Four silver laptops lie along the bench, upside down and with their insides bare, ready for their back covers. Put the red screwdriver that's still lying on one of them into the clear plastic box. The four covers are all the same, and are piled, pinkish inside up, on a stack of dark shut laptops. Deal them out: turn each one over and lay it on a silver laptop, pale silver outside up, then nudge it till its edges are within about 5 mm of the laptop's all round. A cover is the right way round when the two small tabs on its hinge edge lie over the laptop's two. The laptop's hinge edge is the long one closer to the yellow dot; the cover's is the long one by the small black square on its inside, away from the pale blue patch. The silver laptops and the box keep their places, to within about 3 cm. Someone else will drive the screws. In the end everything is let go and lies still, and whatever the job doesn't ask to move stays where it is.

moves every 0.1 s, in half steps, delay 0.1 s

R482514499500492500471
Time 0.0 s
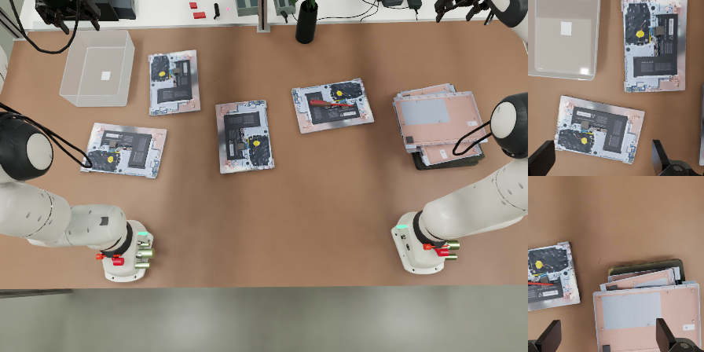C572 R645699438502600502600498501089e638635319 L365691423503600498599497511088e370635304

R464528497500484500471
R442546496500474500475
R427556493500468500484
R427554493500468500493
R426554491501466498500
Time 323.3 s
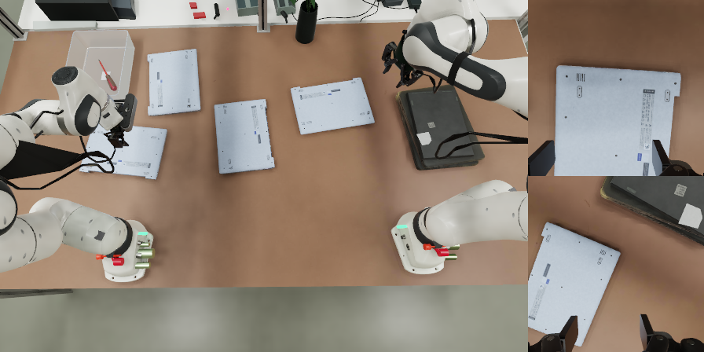C572 R603723403500600500554500416062e643630291 L370761374503600499498499400089e361634274

L381380515496492507500
L381382515496492507500
L387386514496492507500
L391392514495492509500
L409408511495494509500
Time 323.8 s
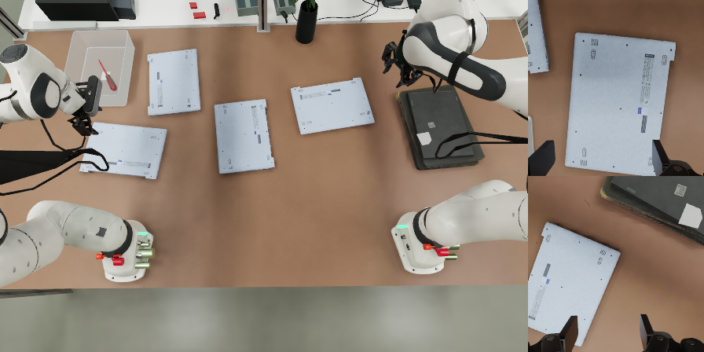C572 R603723403500600500554500416062e643630291 L353744377504600499502499400089e358635266

L423422508493494508500
L448446506492496509500
L464464502492496509500
L474478501494498510500
L477484500494498510500
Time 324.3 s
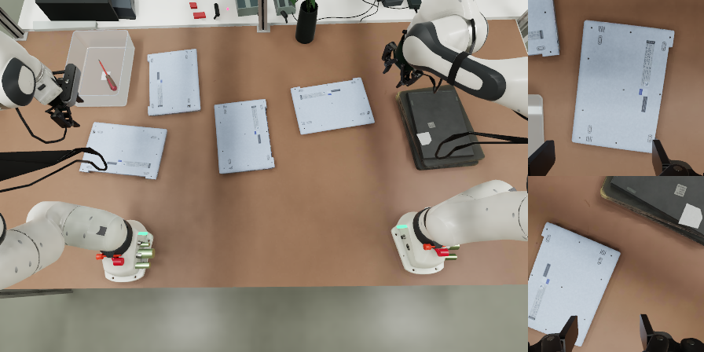C572 R603723403500600500554500416062e643630291 L345735378504600499504499400089e358636265

L478486498494498510500
L479486499495496509500
L479486499495496509500
L479486499495496509500
L479486499495496509500
L479486499495496509500
L481486500493496508500
L487488502494496506500
L493494503497496505500
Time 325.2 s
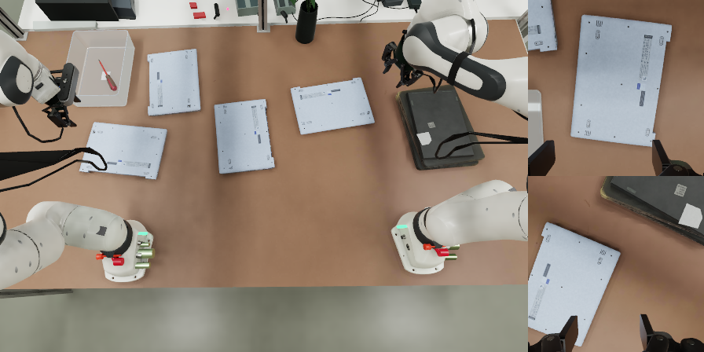C572 R603723403500600500554500416062e643630291 L343733378502600498503498400089e358636265

L495500504
hold
hold
hold
hold
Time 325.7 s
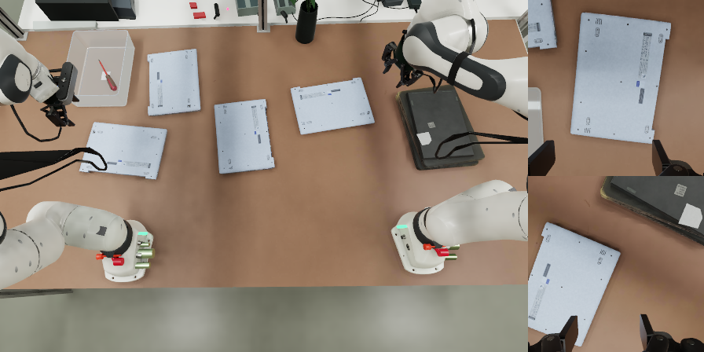C572 R603723403500600500554500416062e643630291 L342733378501600497503497400089e358636265

hold
hold
hold
hold
hold
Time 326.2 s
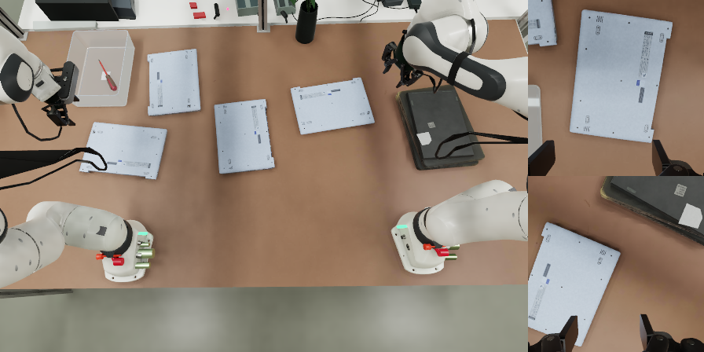C572 R603723403500600500554500416062e643630291 L342733378500600497505497400089e358635266

hold
hold
hold
hold
hold
